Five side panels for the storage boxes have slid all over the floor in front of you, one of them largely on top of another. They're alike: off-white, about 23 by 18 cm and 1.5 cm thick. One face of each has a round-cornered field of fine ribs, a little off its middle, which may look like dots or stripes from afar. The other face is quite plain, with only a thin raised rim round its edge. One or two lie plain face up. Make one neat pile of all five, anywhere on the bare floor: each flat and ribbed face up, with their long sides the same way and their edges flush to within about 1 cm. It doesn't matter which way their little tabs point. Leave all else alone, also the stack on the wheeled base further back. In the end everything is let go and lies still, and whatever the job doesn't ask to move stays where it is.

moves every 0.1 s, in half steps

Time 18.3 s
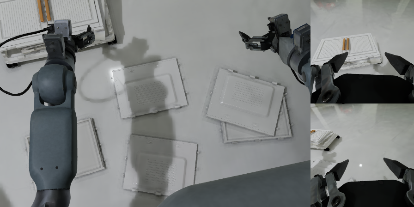C575 R571742378464558573590501543102e612691233 L436743379499556583600498503102e441699226

R499500487499492497500 L500500480497508503500
R498500473499484493500 L499500461495518507500
R499502456497472486500 L494500432493530510500
R495504441496464483500 L498502414490538513500e388456437
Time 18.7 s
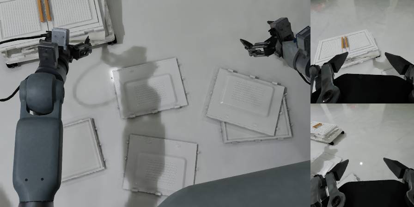C575 R571742372457561567583496556102e620685233 L435743369509560579599503486102e430695219

R496504433494458482500 L493502399487544514500e373438435
R493504425493454480500e579430510 L500500393487550516500
R497504425496454479500e572428514 L498502388487550516500
R496506424495454481500 L498502388487550516500
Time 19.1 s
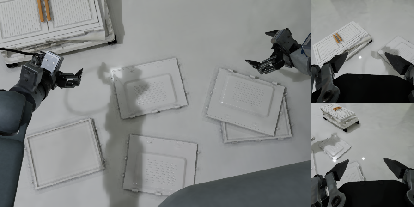C575 R570742357447570549559488580102e634672235 L434743347529569566587510452102e407680208

R496508422493454480500 L495504389486548518500
R496504424493454480500 L497504390487548516500
R495504426493454480500 L498504388487550516500
R495504426495454481500 L494504387487548516500
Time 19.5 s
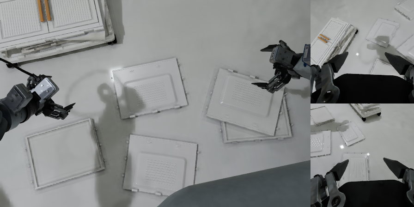C575 R570743341446579527527486595102e643660240 L432743324540579547563513423102e392662202

R494502428495454481500 L496502387487548516500
R494502428495454481500 L496504387485550515500
R493500436496458483500 L498504399487544514500
R494500443496464485500 L495504411488538512500
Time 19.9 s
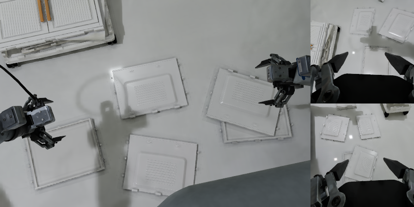C575 R569744327452587508494488599102e647653244 L430743303543587525533511406102e385647200

R495500456498472488500 L500502428490530509500
R496498470499480493500 L500502450495522507500
R496500483499490497500 L503502473497512503500
R497500497 L503502488
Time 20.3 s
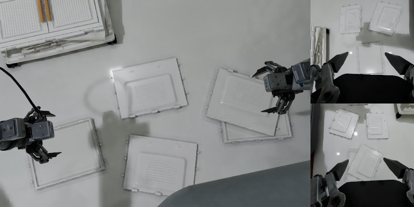C575 R569744321455589501482490598102e647651246 L430744294543589516520508402102e383642199

hold
hold
hold
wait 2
R509500499498502499460 L524500510506504501460
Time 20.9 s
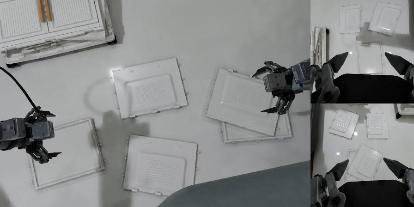C575 R569744321455589501482489598097e647651246 L431744295542589516519509402096e383643200

R515500500497506501460 L548500521510510502460
R528504501497510503460 L586502533515516500460
R539510501498514504460 L609504545520520500460
R548516501497516503460 L626510547522524499460
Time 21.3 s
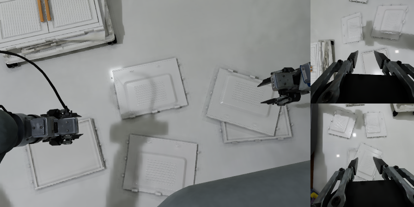C575 R574745321453588503489490599040e649648244 L448745302543588521507520402040e388654203

R549522497495516502460 L630512552522526499460
R548526499497518503468 L630518552522524499469
R548530499497518503482 L628522553524524499483
R548536499497516503500 L625532549522524499500
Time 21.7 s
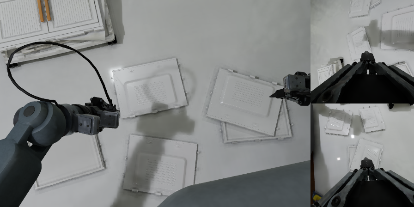C575 R582750321451587507501492600000e650646241 L474750314547583529489538408000e398671212

R546540500497516503500 L621538548522524499500
R546546498496516505500 L619544547522524501500
R546548500496516505500 L616550545519522502500
R548554501497518503500 L615554547519522502500
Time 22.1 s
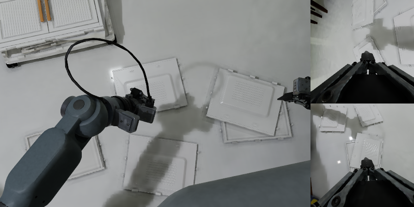C575 R591759322449585511511494599000e648649238 L499758324552578534474552419000e411683224

R544558499497518503500 L611560545519522502500
R543562497496516505500 L607566544519522502500
R542564498496516505500 L604570542519520502500
R543568501497516503500 L602576542516520503500
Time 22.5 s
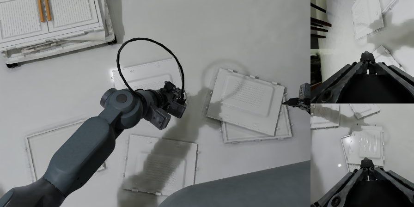C575 R598771321447584514522497597000e645657236 L523769335558573537461564434000e427691236

R541570500497516503500 L600580541516520503500
R537562501497514503500 L580572537514516504500
R532554501497510501500 L561566526511514505500
R523538501497508501500 L539550521507510503500
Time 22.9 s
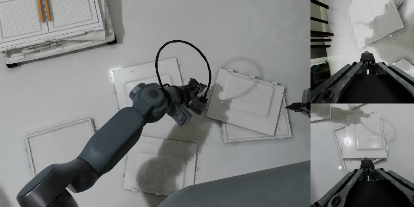C575 R604782321447583517530499596000e641664237 L541781342562569538453571447000e442693247

R517528501497506501500 L525538513504506502500
R510514502 L505524509
R504506502 L497512501e500496511
L496504500
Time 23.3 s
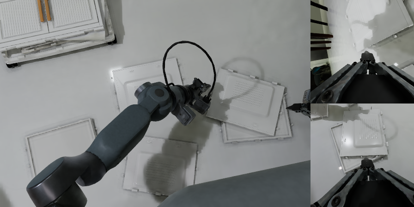C575 R606785321447583517531500595000e639666238 L544784343562569537452571449000e446693251

L496502500
L496504500
L496502500
L496502500
hold
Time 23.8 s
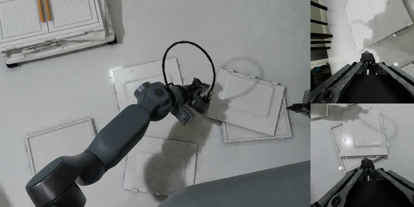C575 R606785321447583517531500595000e639666238 L543784343562569537452571449000e446693251

hold
hold
R497516501 L505516498
R497530503 L511530496
R495532502 L509534493
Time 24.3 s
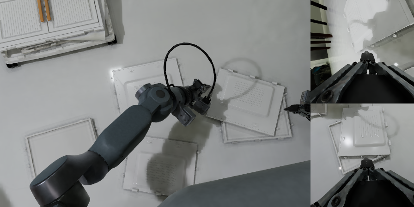C575 R605789321447583517531500595000e637669239 L545788343562569538452571449000e448693252

R498526504 L507530494
R491512505 L509518493
R486504507 L517506492
R483498508 L521498492e501496509
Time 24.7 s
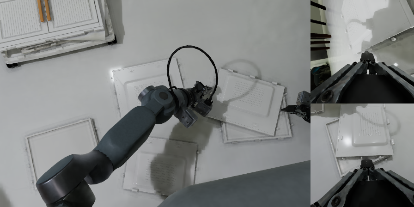C575 R604792322447583517532501595000e635671240 L546790342562569538453571448000e450693252

R484496506 L521498492e498494510
R487496505 L518494494
R487494505 L518492493
R488494503 L518492493
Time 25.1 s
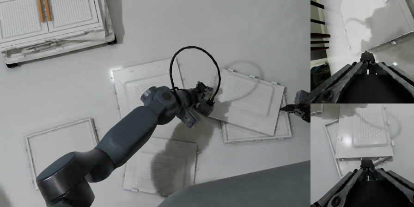C575 R603792322448584517532501595000e635671240 L547791342561570538452570448000e450693254

R488496503 L518492493
R489496504 L519492491
R489494504 L519492491
R489484504 L518482493
R489476504 L517472492
R488462508 L516458494
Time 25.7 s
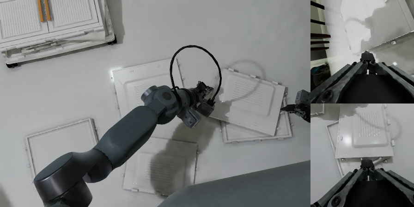C575 R603789322448584517532501595000e637669239 L547788342560570538451570448000e448692253

R489452506 L518450494
R489454506 L519452495e475490507
R488462503 L519456495e478488510
R488476503 L516474494
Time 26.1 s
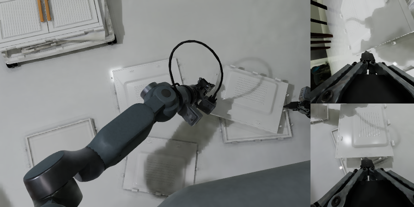C575 R603782322449584517532501595000e640665237 L547781342560570538452570448000e444691254

R489488504 L517486492
R487492505 L515494491
R487492505 L517494492
R489492506 L517494492
R489492506 L517492492
R489492506 L517492492
R489492506 L517494492
R489492506 L517494492
R489492506 L517494492
R489492506 L517494492
R489492506 L517494492
R489492506 L517494492
R478492499 L507492483501500498500
R468492493 L498492473
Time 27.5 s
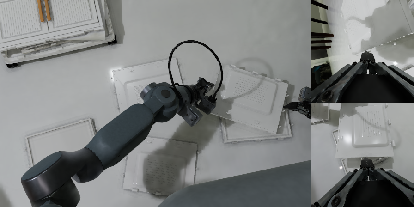C575 R602782321449584517532501595000e640664236 L546780342560570539452571448000e441691253

R452492479503496503500 L481496457
R440490472503496503500 L469496450499500497500
R418492458501494503500 L448496434499498497500
R403492447501492503500 L433492423502498496500
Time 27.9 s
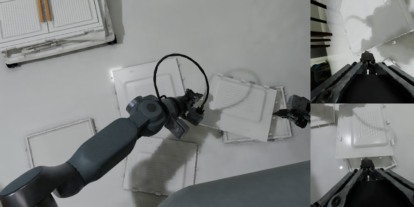C575 R591782315449584516530500595000e641663232 L534781332559570540453570447000e430690244

R390492437500492504500 L424494419502496496500
R390496431500492504500 L424492419499496497500
R390496431500492504500 L424492419499496497500
R389494433500492504500 L423492421
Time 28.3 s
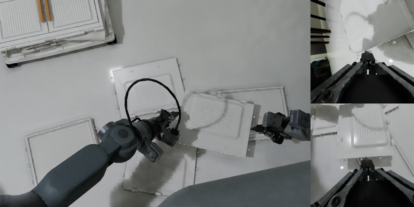C575 R572782302448584514525500597000e640664225 L514781317557570543455570445000e414685230

R388494432500492504500 L422496419500496496500
R388494432500492504500 L422498419499496497500
R388496432500492504500 L422498419499496497500
R389496435500494504500 L421498420499496497500
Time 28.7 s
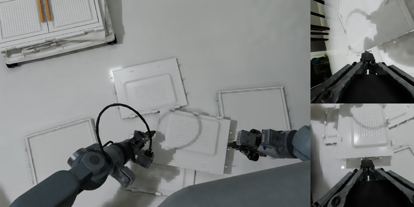C575 R552783289447584512521500598000e636668220 L494782302555570545458571443000e401675217

R387496434500494504500 L420502418499496497500
R388498432500492504500 L422506419499496497500
R403500443499494506500 L435508429
R419500456499496506500 L451510442499498497500
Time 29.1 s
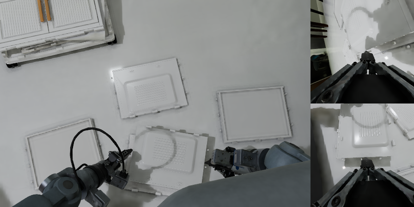C575 R535786276447584509517500598000e630673216 L477783288554570548460571442000e393665208

R441502475 L473512460
R453502482500496504500 L484516467
R472498494 L502506479
R482494501 L513502484
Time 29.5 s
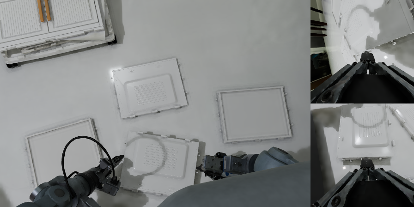C575 R529787273446584508516500599000e627676216 L471786285553570548460571441000e392663206

R488494503 L518498488
R487494501 L518498488
R487492501 L518498488
R487492501 L518498488
R487492501 L520498489
R487492501 L520498489
R487492501 L518498488
R487492501 L518498488
R487492501 L520498489
R487492501 L519498491
R487492501 L519498491
R487500501 L518506488499500497500
R485508500 L518514488
R486514498 L517518486
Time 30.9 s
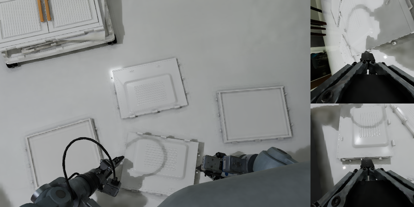C575 R529789273446584508516501599000e627677216 L471788284552570549461570441000e393664206

R485514500 L516520487
R489510500 L514516488
R495506502 L510510491
R500502500 L504504495
